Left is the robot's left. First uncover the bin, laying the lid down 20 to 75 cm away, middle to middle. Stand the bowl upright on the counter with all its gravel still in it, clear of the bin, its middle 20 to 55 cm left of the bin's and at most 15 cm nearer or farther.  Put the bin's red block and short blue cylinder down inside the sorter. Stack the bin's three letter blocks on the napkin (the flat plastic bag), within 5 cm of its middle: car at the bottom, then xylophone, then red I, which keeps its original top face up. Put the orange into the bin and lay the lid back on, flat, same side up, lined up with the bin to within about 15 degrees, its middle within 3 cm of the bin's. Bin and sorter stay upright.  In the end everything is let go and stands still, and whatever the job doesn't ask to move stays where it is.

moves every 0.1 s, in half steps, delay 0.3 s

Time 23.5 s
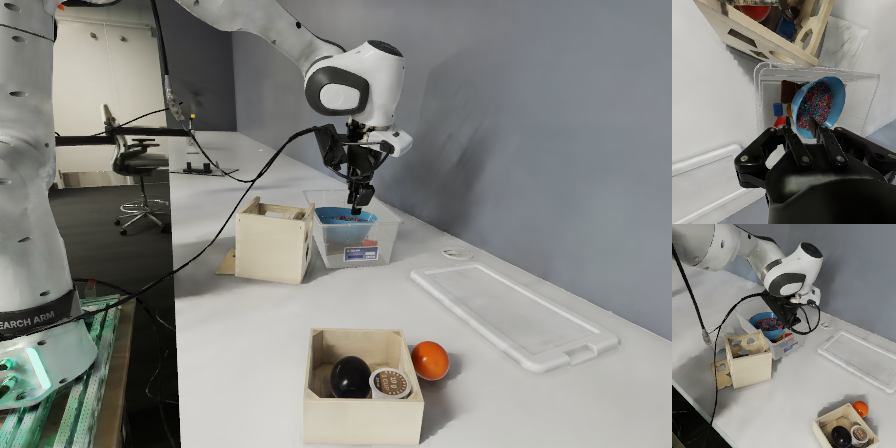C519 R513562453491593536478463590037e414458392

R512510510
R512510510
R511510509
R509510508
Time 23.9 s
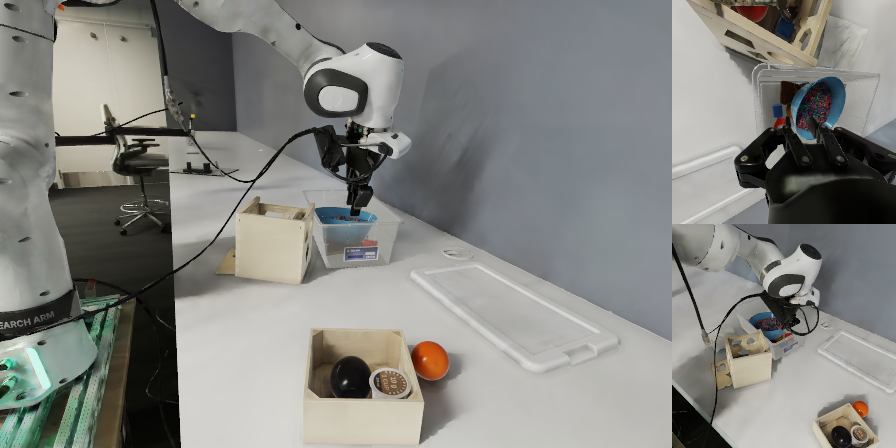C519 R513563453491593537479462590037e414458393

R508506506
R507502504
R506498502
R504496501
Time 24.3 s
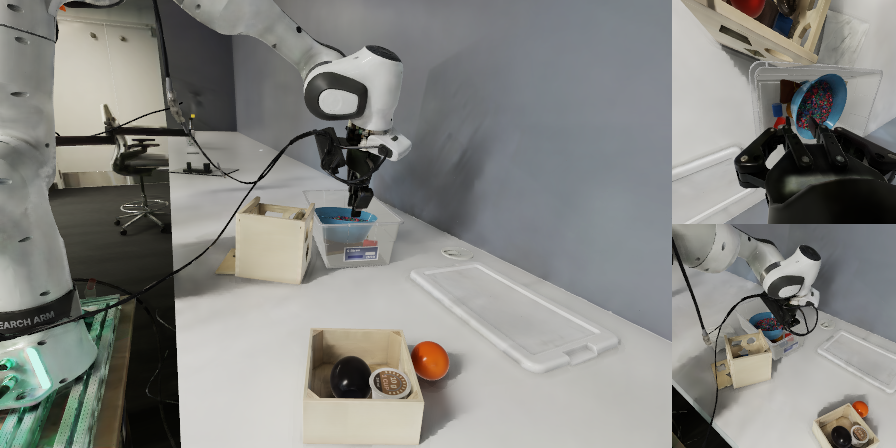C519 R513564454492593537481463591037e414458393

R503496500
hold
hold
hold
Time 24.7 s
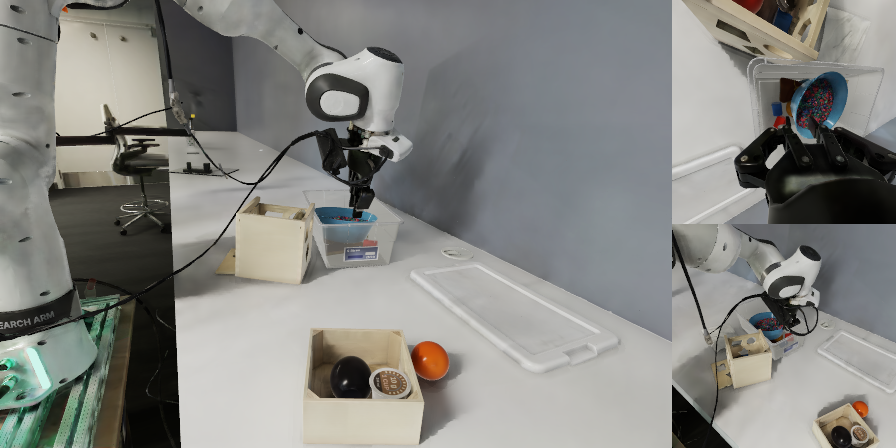C519 R514564455493593537481463591037e415458393

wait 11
R500508503
R499520507
R499546517
R497568529
R499566530
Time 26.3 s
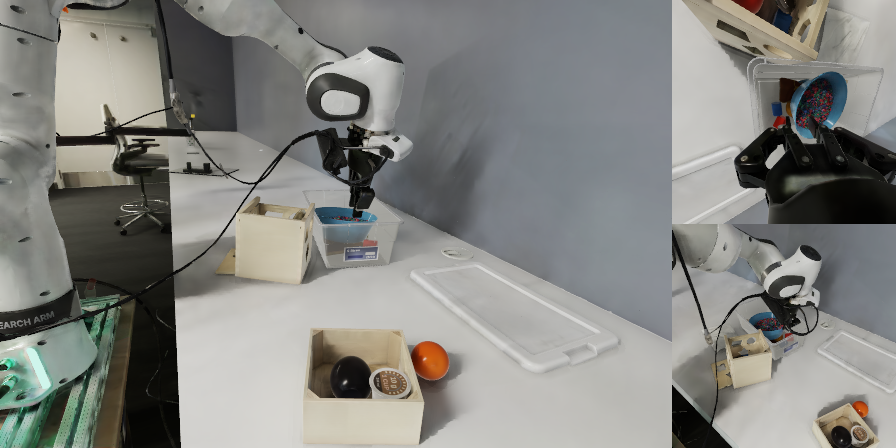C519 R514565455492593537481463591037e415459394

R501556527
R502538520
R503524515502498494500
R505512512502498494500
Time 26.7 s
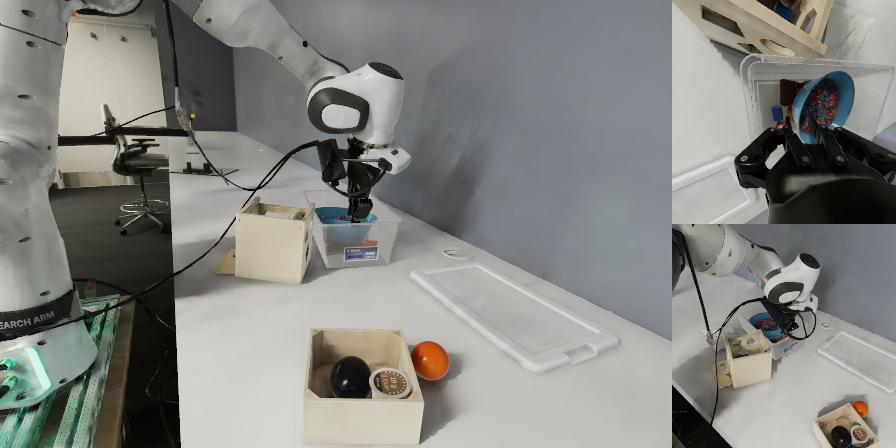C519 R513572457490593536483463591037e418460396

R505506509502498494500
R505504509501498493481
R505504509501498493481
R505502509501498493468
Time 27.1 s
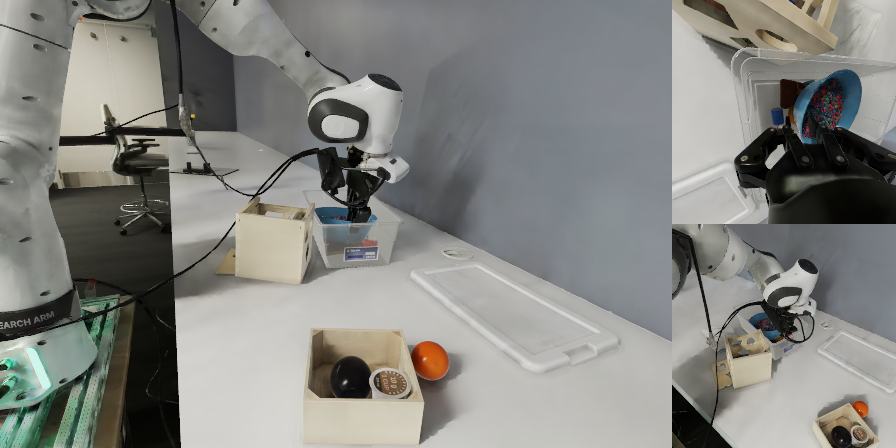C519 R513575458490593536483463591037e420462397

R504502508501498493478
R501504508501498496487
R499504504
R497486500
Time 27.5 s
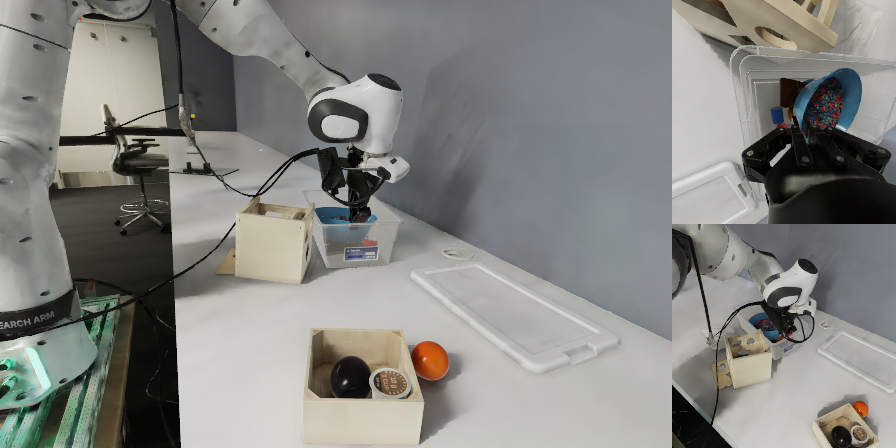C519 R514575458491593536483463591009e420462397

R497468500
R497422500
R497378500
R487342515501504498497
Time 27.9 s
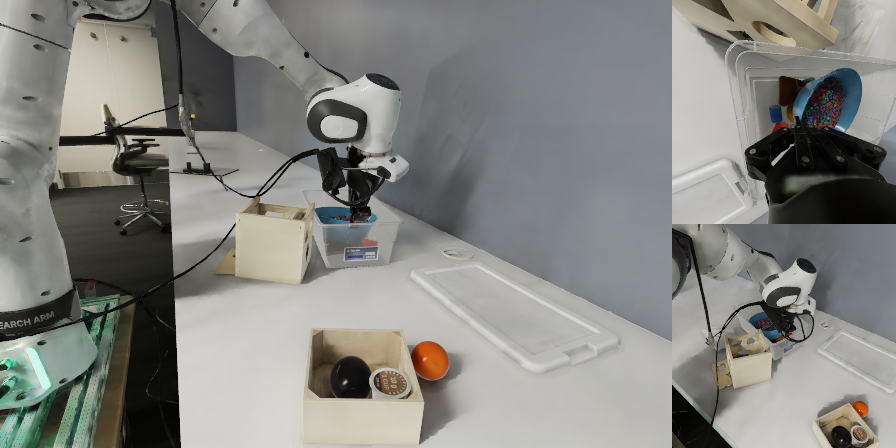C519 R514575459492593536482463591004e419462397

R479324529500510500497
R477360522500510500497
R465396536499514502497
R459430547497516503497
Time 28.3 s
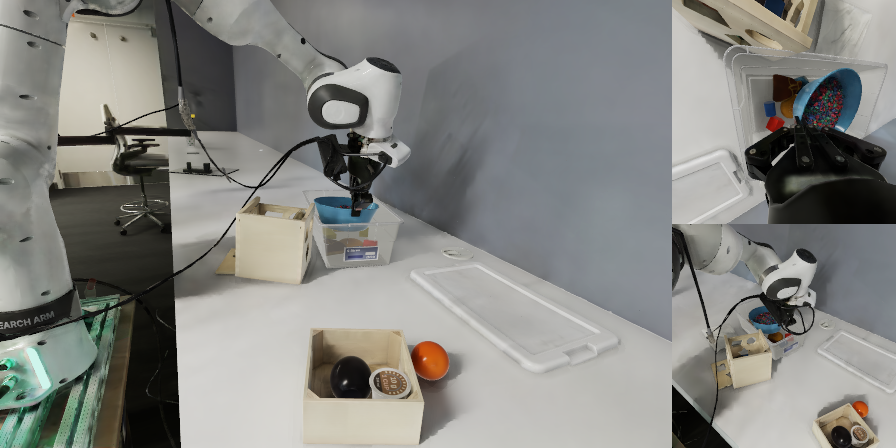C519 R515565461493592537481462591004e417460396

R453446557496520502497
R462456544497516500497
R462458549498518499497
R462458552500522497497
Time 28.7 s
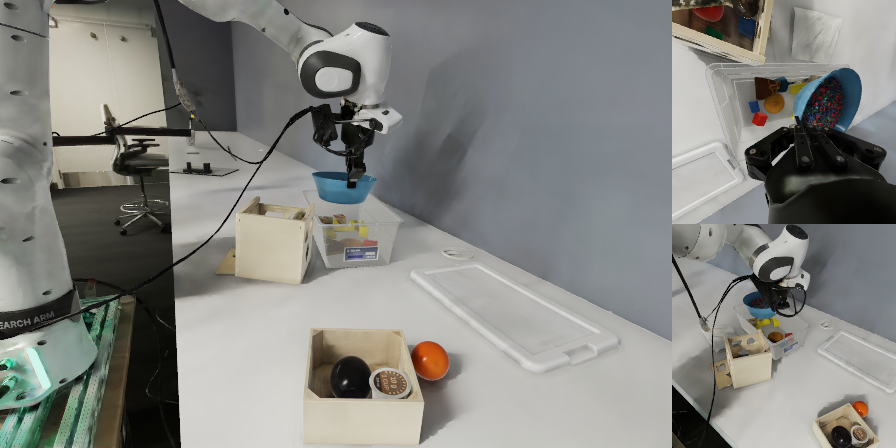C519 R510551470495592539487461591004e410457394

R461456561498526496497
R465460546498522496497
R464460550501522496497
R463464555501524496497
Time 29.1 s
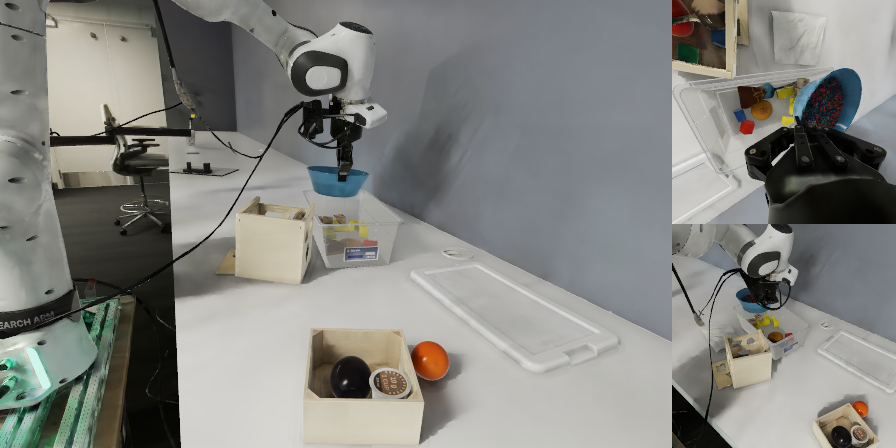C519 R506550479498592539493461592004e408456395

R461464561501528496497
R468466546499522494497
R467468550501524496497
R467470553502526494497
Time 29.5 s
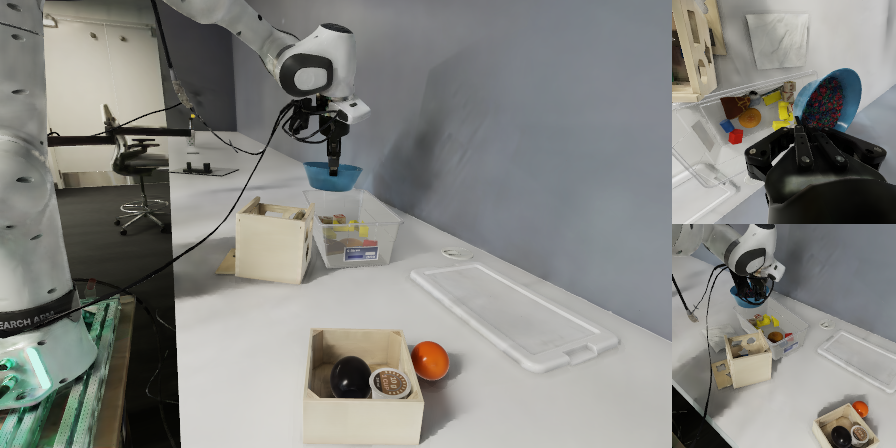C519 R500549489502592539501461592004e406456397

R466470563502530494497
R473470548502524494497
R473478555502524494497
R475484559502526494497
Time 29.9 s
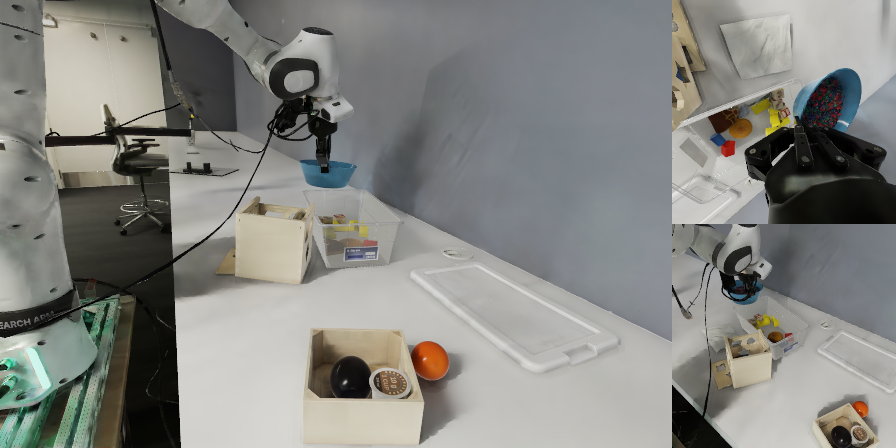C519 R494549499507592539510460591004e404456399

R474492569501530493497
R481490557502524494497
R483500561502524494497
R486506564504524493497
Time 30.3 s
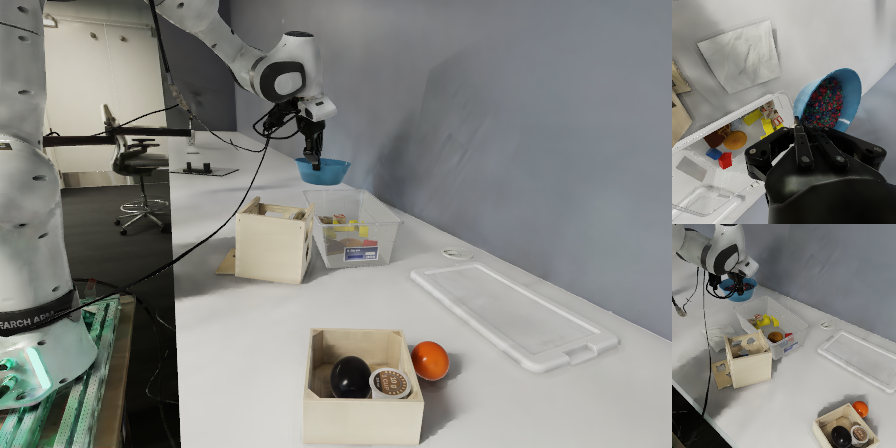C519 R488549508513592538519460590004e403456401

R487512569504528493497
R493504559505522494497
R496516556505522494497
R502524554505522494497
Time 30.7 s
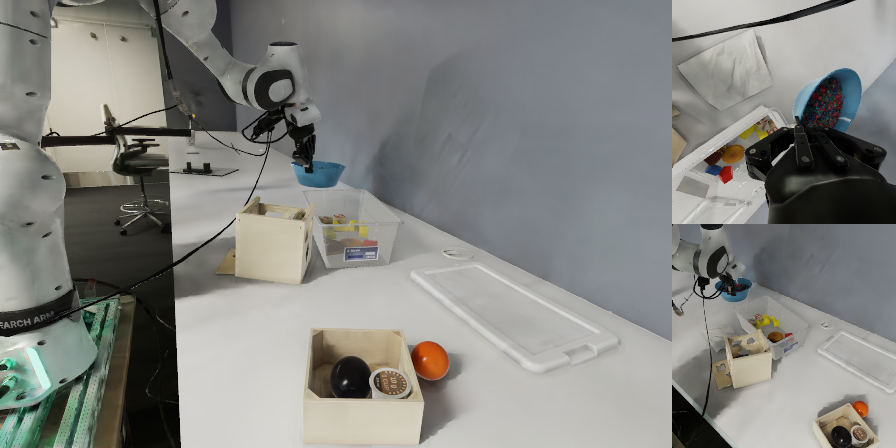C519 R482554517518591536528460587004e403458405

R506534556504526493497
R510522547504520493497
R514530543504518493497
R518534535505518491497
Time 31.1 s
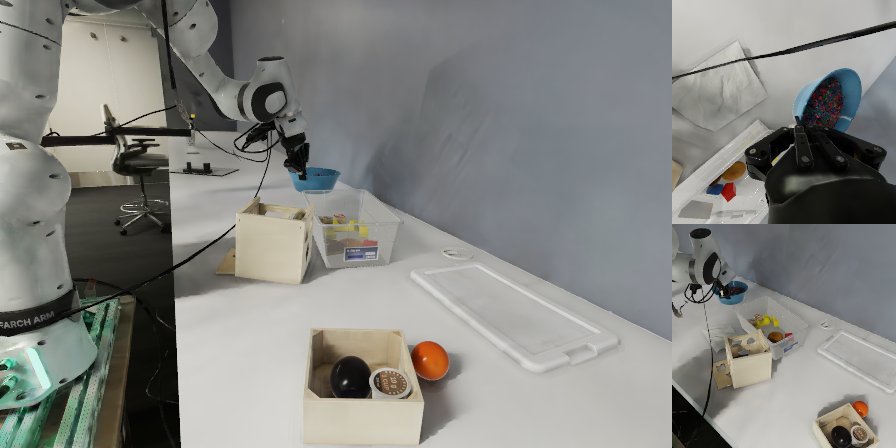C519 R478561524522591535535459584004e405460410

R521534531505518491497
R520532529505516491497
R519510524505512494497
R522502521505510494497
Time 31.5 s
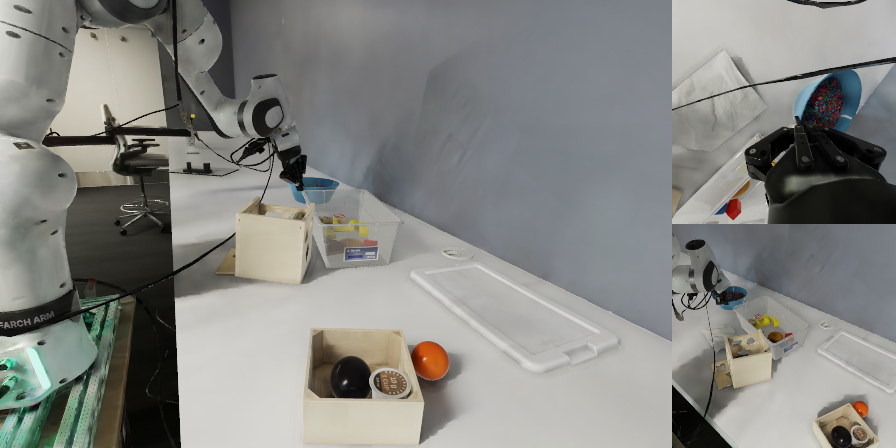C519 R475571529525591533541459581004e406464417

R524494517505510494497
R526492516505508491497
R524492515504508493497
R523490516504506493497
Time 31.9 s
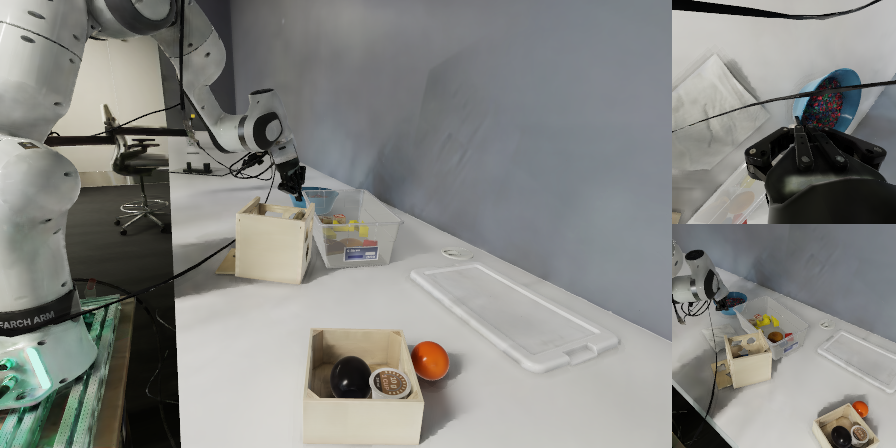C519 R475579530527591532545459579004e407467421

R523486513504506493497
R522490511502506494497
R521496509502504494497
R519500508501504496497
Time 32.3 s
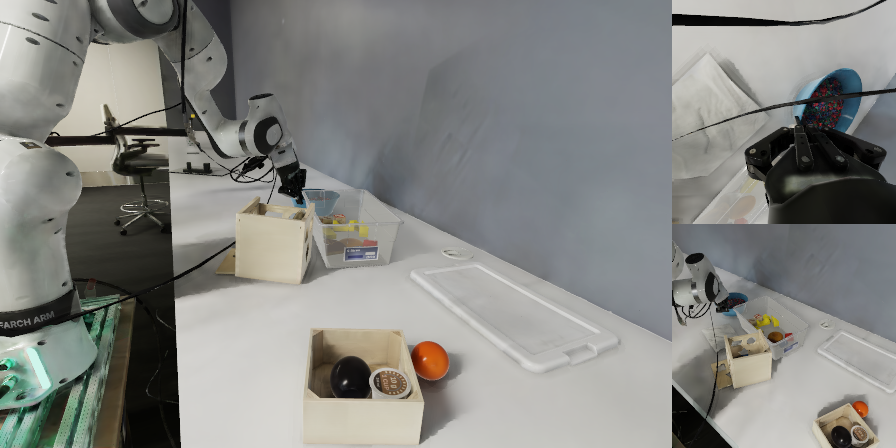C519 R475581531528590533546458578004e407468423

R521502507501504496497
R519500505501504496497
R519500505501504496497
R517500504500504497497
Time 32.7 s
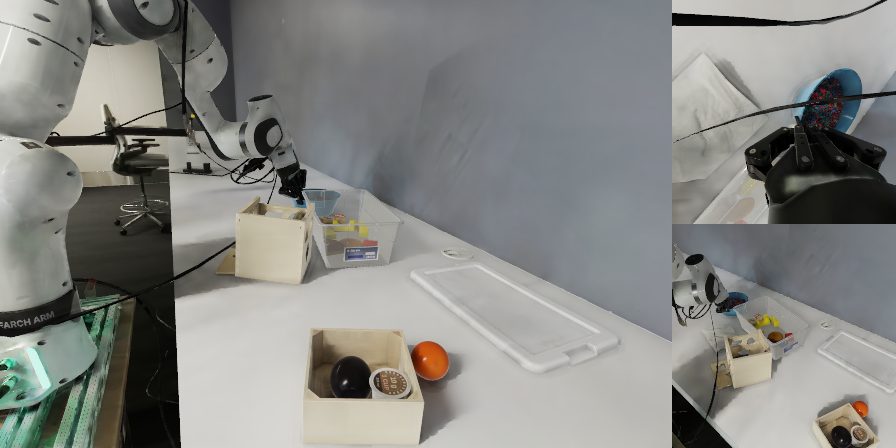C519 R476582532529590533545456578004e407469423

R517500504
R517500504
R516500503
R514500501
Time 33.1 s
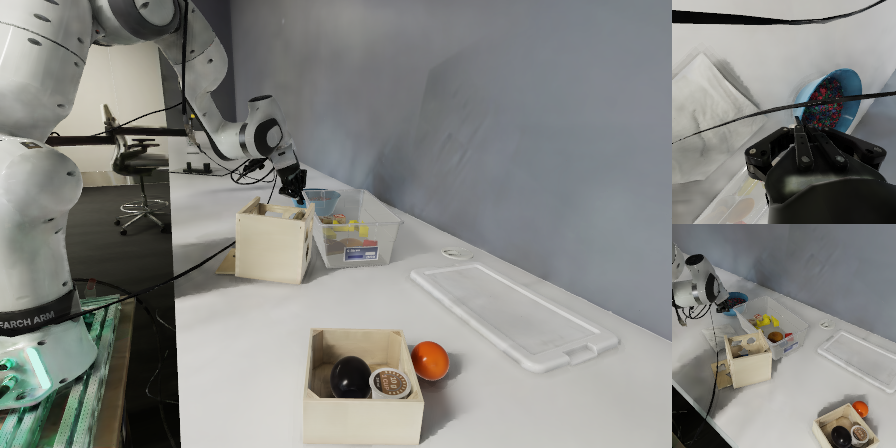C519 R476582532529590534545456578004e407469423

R508500499
hold
hold
hold
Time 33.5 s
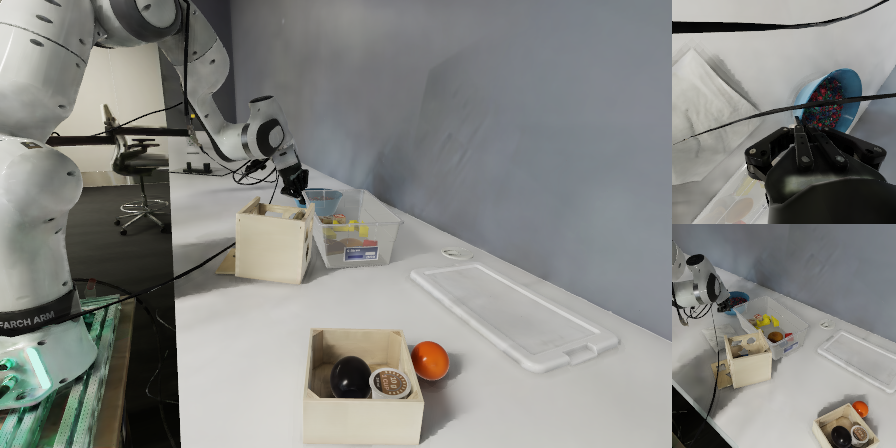C519 R478582533531589534546455577004e408469424

hold
R498500496498500499514
R498498496498500499510
R498498496500500500514
R494500498
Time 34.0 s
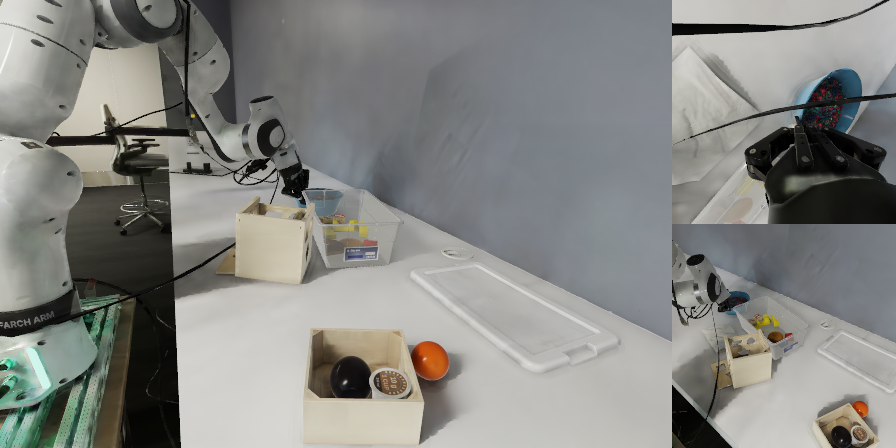C519 R478582533531589534546455577005e408470424

R488484493
R483468486
R471430469501492506528
R460394451502484510528
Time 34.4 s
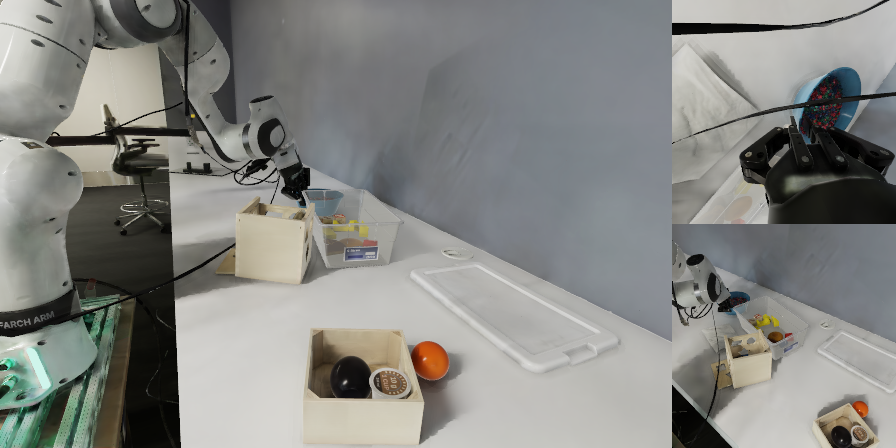C519 R479582533532589533546455577020e407469424

R460374426504470517525
R466366402506460521515
R488390389506456521506
R502418388506454518500
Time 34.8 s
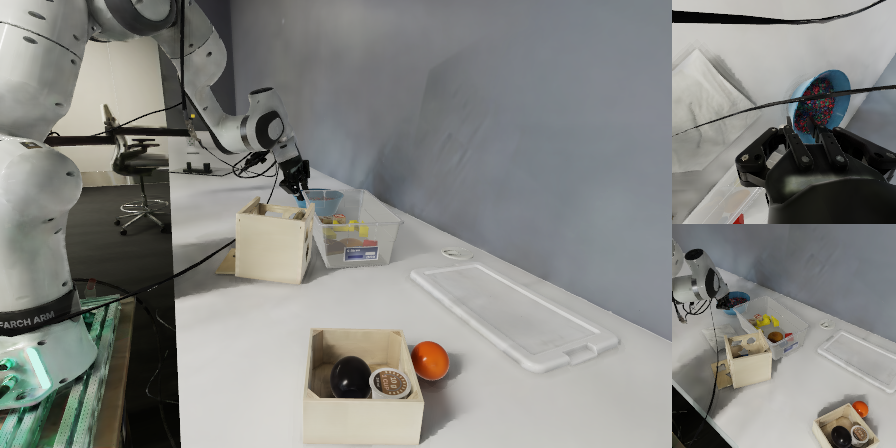C519 R477574532529589535544455577038e406466420

R502450409504462514500
R513476421506462515500
R521492427507460516500
R520498444507464514500
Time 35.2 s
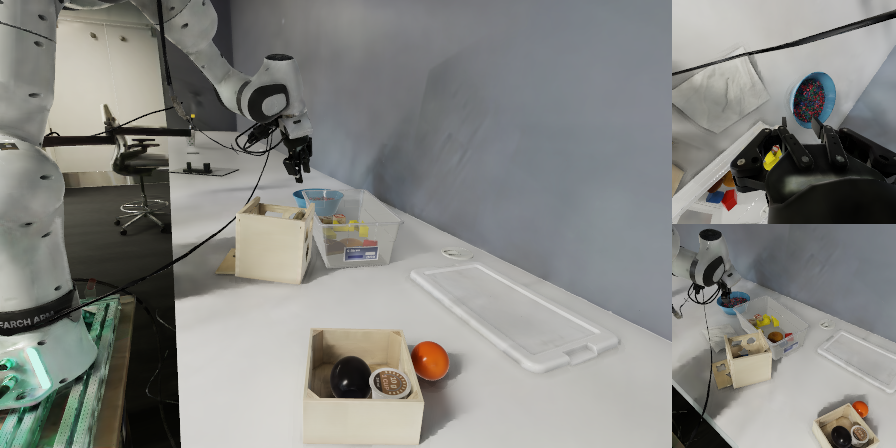C519 R479558519512590542534456583049e404458406

R535500448510464513500
R544504453511462515500
R541506466511466515500
R549526468513466516500
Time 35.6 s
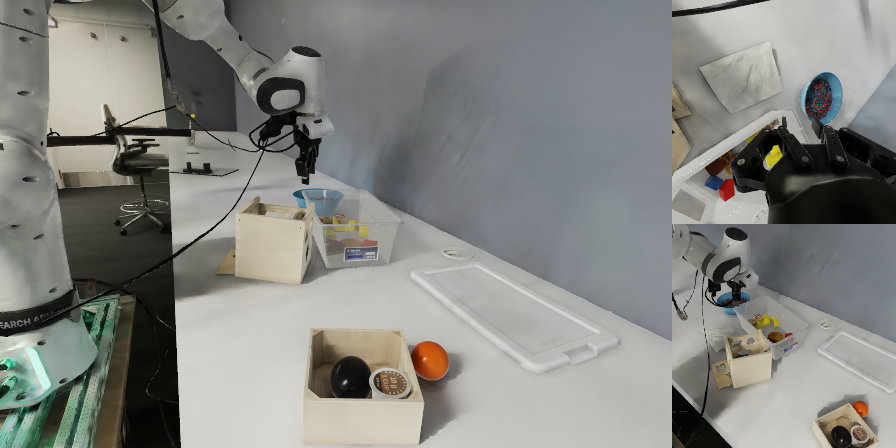C519 R483557507499590544523458588049e406457401

R551542472513464516500
R545546480513466516500
R531562500513468516500
R516572518513470516500
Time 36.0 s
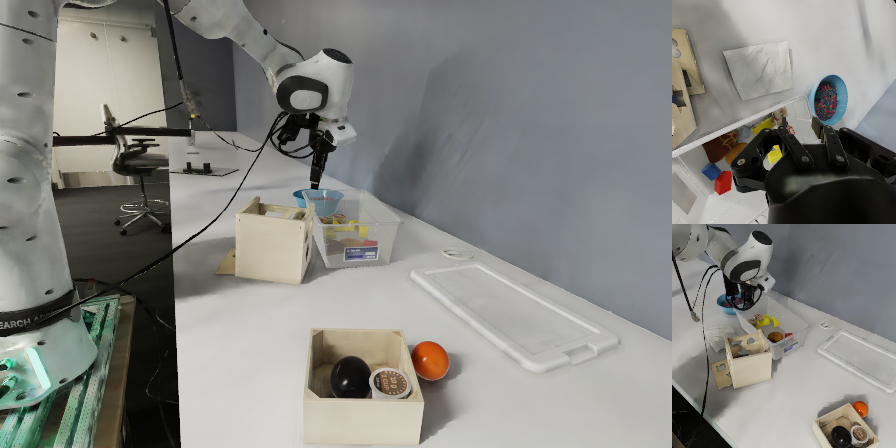C519 R489559498485588544512457589049e411459401

R503574531513470513500
R499554533512478510500
R495540535512484507500
R491526536513488506500
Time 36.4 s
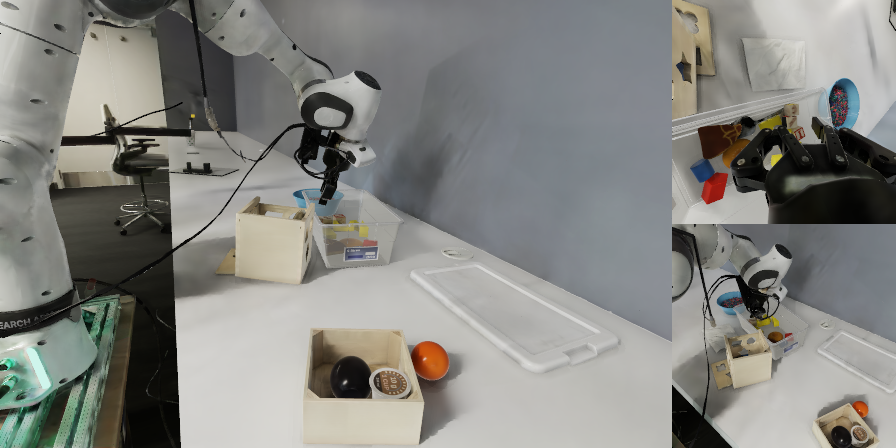C519 R494569495472586543502456590049e421465404

R486518535512490505500
R486516533512492505500
R489510530510494503500
R491508526510496503500
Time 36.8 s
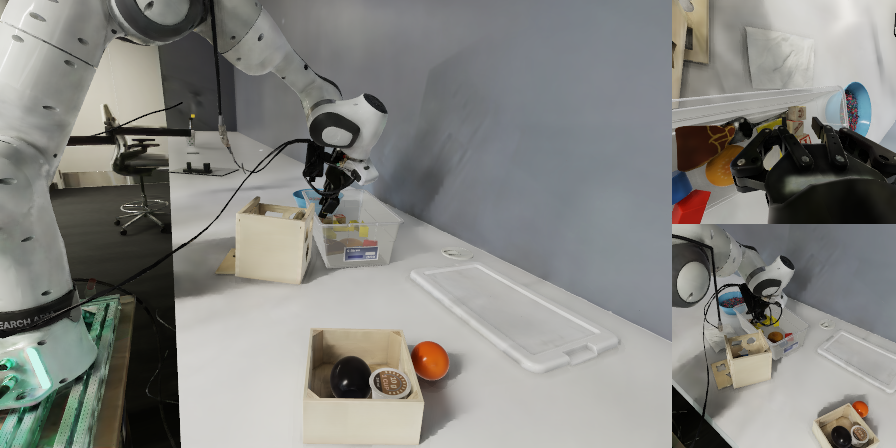C519 R493578498466585542497455589049e427470408

R493506525509496502500
R493506525510498500500
R493508525510498500500
R494508526510498500500
